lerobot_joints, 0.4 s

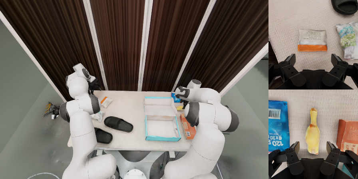R joints -11 30 -4 -108 3 138 20, 608 -418 83, -1 0 -100, -99 -13 1, 64. L joints 21 53 3 -62 -21 93 97, 660 432 118, -20 -43 -88, -91 41 0, 85. Camera -61 52 1060, 65 1 -76, 6 -100 3
{"right_j1.pos": -11.1, "right_j2.pos": 29.9, "right_j3.pos": -4.2, "right_j4.pos": -108.4, "right_j5.pos": 2.8, "right_j6.pos": 137.7, "right_j7.pos": 20.3, "right_grip.pos": 76, "left_j1.pos": 20.6, "left_j2.pos": 53.2, "left_j3.pos": 3.2, "left_j4.pos": -61.7, "left_j5.pos": -21.2, "left_j6.pos": 93.0, "left_j7.pos": 97.4, "left_grip.pos": 100}

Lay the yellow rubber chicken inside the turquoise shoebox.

{"right_j1.pos": -11.3, "right_j2.pos": 35.0, "right_j3.pos": -3.9, "right_j4.pos": -108.0, "right_j5.pos": 3.5, "right_j6.pos": 142.6, "right_j7.pos": 19.8, "right_grip.pos": 75, "left_j1.pos": 20.6, "left_j2.pos": 53.2, "left_j3.pos": 3.2, "left_j4.pos": -61.7, "left_j5.pos": -21.2, "left_j6.pos": 93.0, "left_j7.pos": 97.4, "left_grip.pos": 100}
